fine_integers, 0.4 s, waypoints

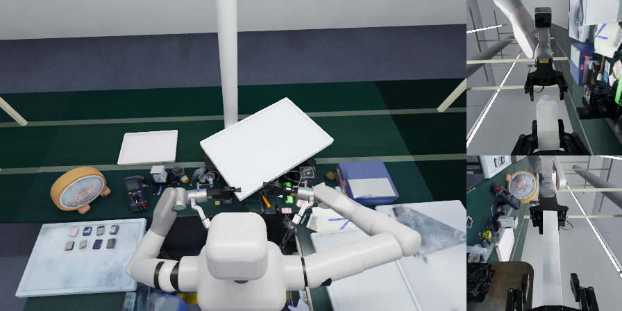R 359 -125 307, 21 98 -1, 0 2 100, 57. L 341 -2 309, 10 -100 0, 0 0 -100, 25. Camera -119 5 1295, 55 1 -83, -2 -100 -2
35893,-12509,30660,2154,21234,20927,5724,34119,-194,30934,-1001,21735,-21687,2464

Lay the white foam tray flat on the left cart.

31384,-19036,31060,2285,21031,21027,5768,33129,422,30934,-998,21741,-21668,0
